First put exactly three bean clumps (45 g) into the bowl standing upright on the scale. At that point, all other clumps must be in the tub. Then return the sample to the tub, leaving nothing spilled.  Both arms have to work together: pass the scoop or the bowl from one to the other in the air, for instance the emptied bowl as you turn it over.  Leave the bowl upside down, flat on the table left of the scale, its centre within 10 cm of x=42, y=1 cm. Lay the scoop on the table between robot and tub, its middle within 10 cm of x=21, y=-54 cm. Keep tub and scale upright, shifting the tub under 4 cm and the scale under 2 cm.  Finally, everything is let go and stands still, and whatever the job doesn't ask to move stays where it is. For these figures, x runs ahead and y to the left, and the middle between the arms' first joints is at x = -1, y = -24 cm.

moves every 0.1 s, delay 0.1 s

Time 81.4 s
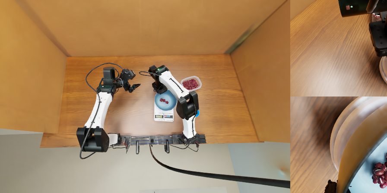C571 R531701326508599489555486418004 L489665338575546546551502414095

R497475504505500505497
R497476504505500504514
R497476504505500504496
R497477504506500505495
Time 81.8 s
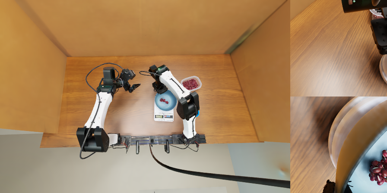C571 R531701326508599489555486418004 L489665338575546546551502414095

R497479504505500504500
R497481503504500504500
R498487503503500503500
R499495500
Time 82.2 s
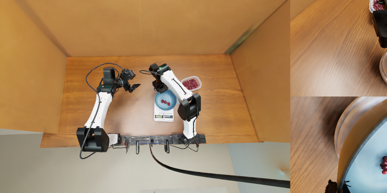C571 R530695327505600493556492417004 L489665338575546546551502414095

hold
hold
hold
hold
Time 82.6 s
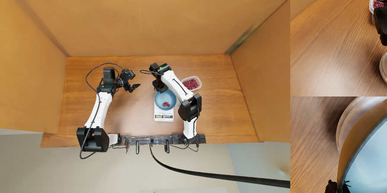C571 R530695327504600494556492417004 L489665338575546546551502414095

hold
hold
hold
hold
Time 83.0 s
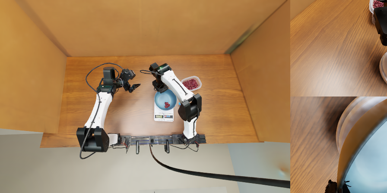C571 R530695327504600494556492417004 L489665338575546546551502414095

hold
R505497503502500501498
R509493507503500502498
R519484516508501505498
R529477524512501508498
R539469530516501511498
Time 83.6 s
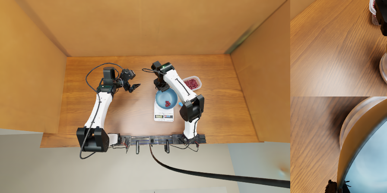C571 R534690332499600502554502416004 L489665338575546546551502414095

R545467531517500511498
R545469531518498512498
R543473530517497512498
R538482525515496511498
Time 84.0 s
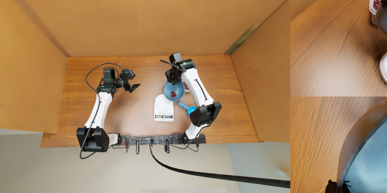C571 R550676345486595527548530418004 L489665338575546546551502414095

R532489521513496510498
R524496516510495509498
R524498515511495510498
R527498517513496510498
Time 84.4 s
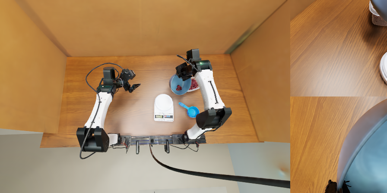C571 R561672353477588542544548424004 L489665338575546546551502414095

R524499514511496509498
R524498514512496510498
R524497516513496511498
R522497514512496510498
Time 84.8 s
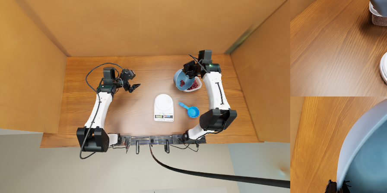C571 R572670360470577556539563433004 L489665338575546546551502414095

R524497513513496511498
R524496514515496513498
R517498509511496511498
R512500502511496511498
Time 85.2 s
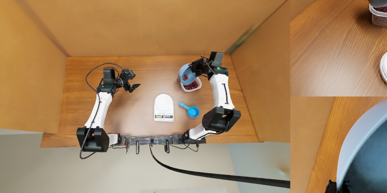C571 R584667366464564568531577444004 L489665338575546546551502414095

R509500499513495512498
R506501491514495513498
R507499484513496514498
R503497479513496514498
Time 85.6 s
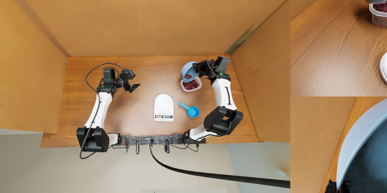C571 R589667366459548577526588459004 L489665338575546546551502414095

R502496477513496515498
R503497474513496515498
R504499473512496516498
R504501472511496516498
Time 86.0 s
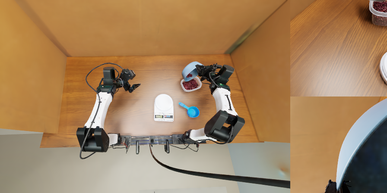C571 R592663361455526585517596479004 L489665338575546546551502414095

R504503472510495516498
R504505472508495516498
R504507474506495516498
R502510479502495514498
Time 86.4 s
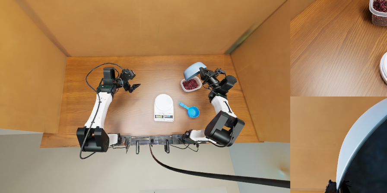C571 R596660354452504588509600500004 L489665338575546546551502414095

R501515484499496513498
R496517491496496510498
R493519496493497509498
R481514500492497506498
